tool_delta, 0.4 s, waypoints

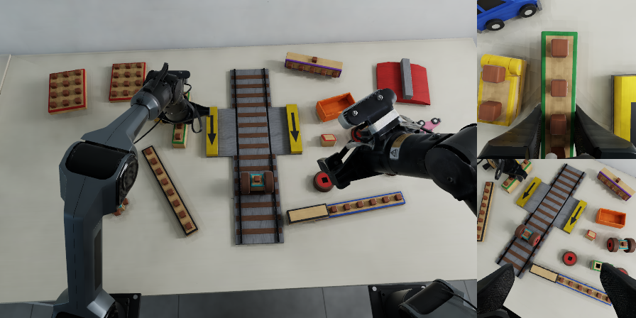R 186 543 278, -30 83 47, 84 0 54, 100. L -155 807 506, 0 97 25, 100 1 -4, 31. Camera 827, 0 90 43, 100 0 0

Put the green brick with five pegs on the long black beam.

R500487512507499493500 L500503471501500498469
